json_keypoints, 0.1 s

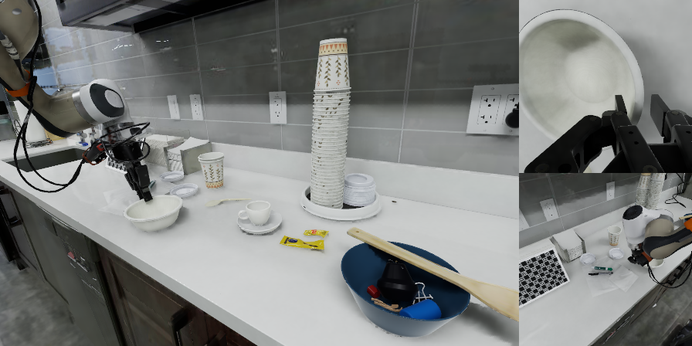R 513 150 57, -4 -36 -93, 13 92 -36, 29. Camera 146 -567 361, 75 58 -33, 59 -80 -6
{"arm": {"points": [517.4, 193.1, 169.0, 509.7, 127.3, 66.0, 515.9, 172.5, 48.3]}}

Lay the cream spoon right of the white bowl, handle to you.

{"arm": {"points": [534.4, 176.4, 221.5, 523.6, 117.1, 114.9, 534.7, 161.7, 99.9]}}
